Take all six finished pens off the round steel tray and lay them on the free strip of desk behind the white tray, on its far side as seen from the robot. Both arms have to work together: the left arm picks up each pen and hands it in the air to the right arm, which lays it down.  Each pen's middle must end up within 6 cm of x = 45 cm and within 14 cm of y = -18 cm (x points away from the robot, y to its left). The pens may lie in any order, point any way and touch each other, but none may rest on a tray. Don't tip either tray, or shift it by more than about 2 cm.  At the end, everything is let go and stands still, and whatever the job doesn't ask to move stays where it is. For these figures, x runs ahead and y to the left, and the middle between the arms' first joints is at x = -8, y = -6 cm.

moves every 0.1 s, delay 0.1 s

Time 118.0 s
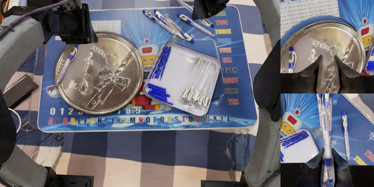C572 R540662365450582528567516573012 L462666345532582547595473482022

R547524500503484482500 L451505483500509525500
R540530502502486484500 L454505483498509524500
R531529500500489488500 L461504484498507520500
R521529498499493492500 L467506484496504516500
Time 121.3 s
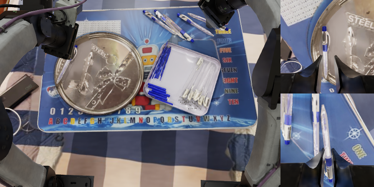C572 R553682370461588527555499584012 L445674338512592537594501467022

R504503494497500499500 L491504494497498503500
R504503494497500499500 L491504494497498503500
R503503494497500500500 L491504494497498503500
R503503494497500500500 L491503494497498503500
R503503494 L491503494497498503500
R503503494497500500500 L492503494497499503500
R503503494497500500500 L494503495498499502500
R503503494497500500500 L494503495
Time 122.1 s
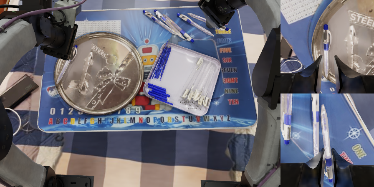C572 R553682370461588527555499584012 L445674337511593536595501468022

R503503494497500500500 L495503496
R503500495498500500514 L494503495498499503500
R502497497499500500510 L494503495497499503500
R502494498500500500507 L494504494497499504500
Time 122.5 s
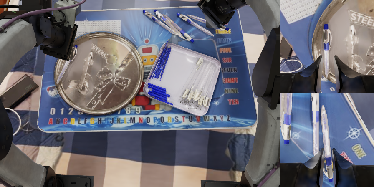C572 R553682370461588527554498584023 L444674337510593536595502468022

R501492499501500500500 L494504494497499504500
R501489500 L495504494497499504500
R501486501502500500500 L495504494497499504500
R500484502503500500500 L496504493496499504500
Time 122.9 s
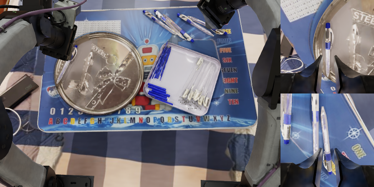C572 R553682370461588527554498584023 L443675337509593535595503469022

R500481503504501500500 L496504493496500504500
R500478504505501500500 L496504493496500504500
R500477504505501500500 L496502495497499504500
R500474504505501500500 L497504495497500503500
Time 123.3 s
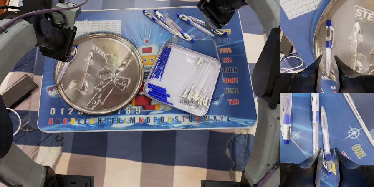C572 R553682370461588527554498584023 L443676335507594533595504469022

R500472504506501500500 L498506495496500503500
R500470504507501500500 L498508495496500502500
R500467505507501500500 L500508497497500501500
R500464506508501500500 L502507499498501500500
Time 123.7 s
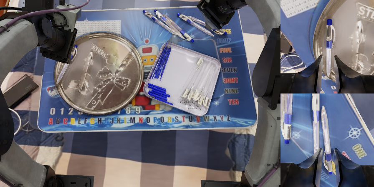C572 R553682369461588527554499584023 L442678335506595531595504469022

R500462508509501500500 L503506500
R500460508509501501500 L502507500498501500500
R500460508509501501500 L502507499
R500461508509501500500 L502507500498501500500
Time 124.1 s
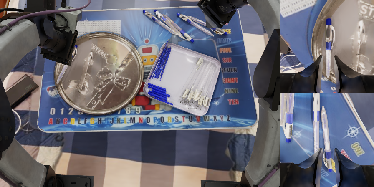C572 R553679370461588528554497584023 L442680334506596528595503469022

R500461507509501500500 L502507499
R500460507509501501500 L502508499498501500500
R500460507509501501500 L502508499498501500500
R500464507508501501500 L502509499497501500500
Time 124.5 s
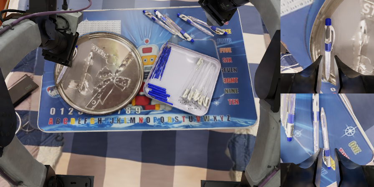C572 R553677370461587530554495584023 L442682333506596526595502469022

R500467506508501501500 L502509499
R500469506507501501500 L502507499498501500500
R500500500500500500500 L500500500500500500500
hold
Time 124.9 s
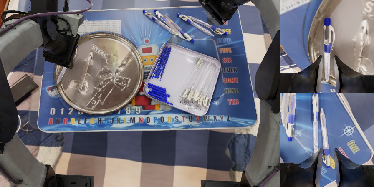C572 R553676370461587531554495584023 L442683333506597525595502469022

L500499500
L501498500
L501497500
L502496499
L501495499
L501494499
L501493500
L501492500
L502491500
L502491500
R498483501503501501540 L501495500501500500478
R497468502506502502540 L501498500501500500478
R495454503509502502536 L500502501501500500490
R495453503509502502512 L501502499500500500491
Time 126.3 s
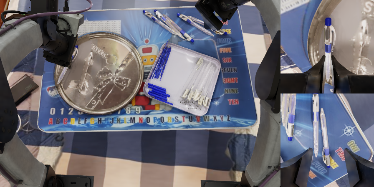C572 R553675370461587531555495584066 L443683333507597524595501469010

R485448499507507508507 L501502499500500500491
R474451492503512514500 L501502499
R476462491502510513500 L501502499
R469467490500512516500 L501502499
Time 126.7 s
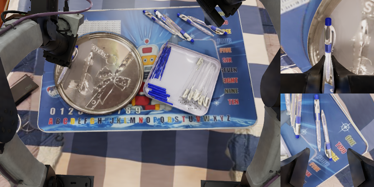C572 R552666368460584536562497578073 L443683333507597524595501469010

R461469490498512519500 L501502499
R455468486496514522500 L501487499
R453465485495514524500 L500472499
R462466491498511520500 L500470499
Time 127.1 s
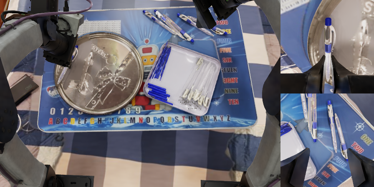C572 R543664362454582534572512568073 L443683332507597524595501469010

R464465492498511519500 L503457502501497495491
R463466490497511520500 L507445504502494490491
R466468489498509518500 L508445505503493489491
R463466488497509519500 L517445507504490485491
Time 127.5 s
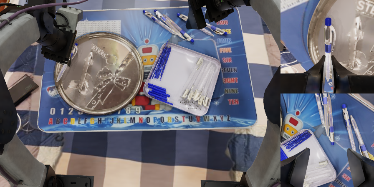C572 R536661357448578534578527557073 L444675334511597523596496471010

R462463487496510520500 L526450505502488482491
R467465490497508517500 L526460503501490483491
R466465487496508518500 L533465507501489482491
R465465486495509519500 L541469509502489480491
